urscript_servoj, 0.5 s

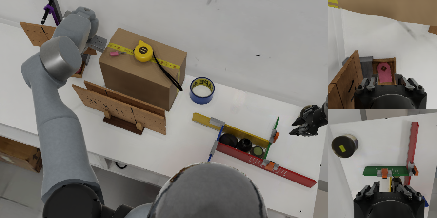R joints 46 57 -119 84 -114 9 41, 522 -193 166, 3 33 -94, -100 7 0, 30. L joints 162 51 -57 -37 -37 2 50, 560 607 49, 2 30 -95, -99 -10 -5, 40. Camera -80 18 1300, 42 15 -90, 34 -94 0
servoj([0.8016, 0.9996, -2.0799, 1.4632, -1.9902, 0.1538, 0.7147]) # right
rq_move(180) # right
servoj([2.8255, 0.8828, -1.0014, -0.6483, -0.6496, 0.0373, 0.8748]) # left
rq_move(155) # left

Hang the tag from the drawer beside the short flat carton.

servoj([2.8786, 0.9071, -1.0151, -0.5684, -0.6660, 0.0101, 0.8848]) # left
rq_move(153) # left
